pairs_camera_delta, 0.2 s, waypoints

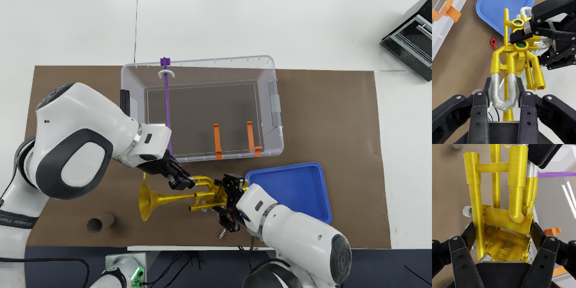R 1 146 595, -58 -10 81, 10 -99 -5, 77. L -77 98 553, 49 51 71, 47 53 -71, 35. Camera 891, 1 -13 -99

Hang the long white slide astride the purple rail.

R: position x=+9 y=-1 z=+8 rotation rx=-0.9 ry=+0.2 rz=+0.9 grip=-40 | L: position x=-8 y=-1 z=-7 rotation rx=+0.2 ry=-0.1 rz=+0.0 grip=-35
